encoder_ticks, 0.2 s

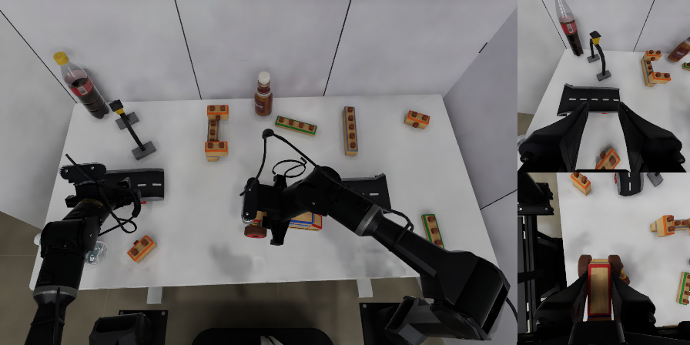R joints 47 90 -78 11 61 -42, 221 -2 164, 8 41 -91, 100 -9 4, 31. L joints 5 56 -44 2 34 -3, 299 332 184, 73 6 -68, 8 -100 0, 47. Camera 2 13 852, 43 -1 -90, -2 -100 0
2588,3074,1158,2177,2747,1568,31,2105,2689,1542,2069,2432,2009,47

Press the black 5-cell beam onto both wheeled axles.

2531,3046,1260,2275,2736,1341,20,2105,2689,1542,2069,2432,2009,47
